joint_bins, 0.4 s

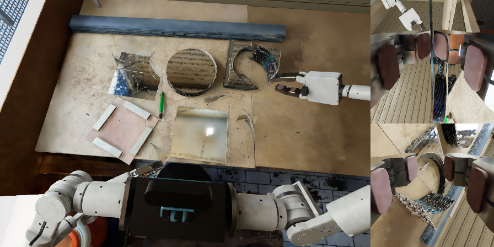R joints 50 53 -76 -63 12 -61 11, 623 -458 198, 44 63 -64, 40 50 77, 51. L joints 149 66 -72 -109 42 -53 60, 164 111 78, 47 -88 7, 1 -7 -100, 15. Camera 68 -9 1088, 31 2 -95, 8 -100 1

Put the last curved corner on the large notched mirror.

128 128 128 128 128 128 128 127 135 68 102 120 63 98 133 39
